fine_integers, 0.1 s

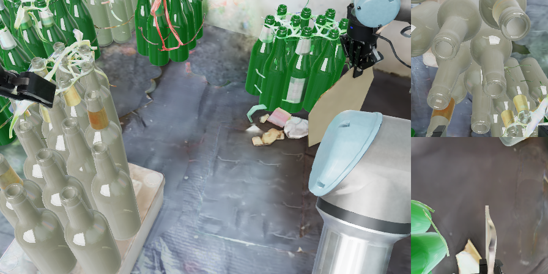R 803 -274 213, 0 -17 -99, -83 -55 9, 7. L 374 341 426, 50 -1 -87, -1 100 -2, 87. Camera -4 1 850, 63 9 -77, 16 -99 2
80324,-27369,21348,26368,-14109,1234,684,37431,34113,42566,-219,26172,-168,8698

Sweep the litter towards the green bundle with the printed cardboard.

78317,-27620,26623,26218,-14502,3288,1,37433,34117,42569,-220,26172,-166,8708
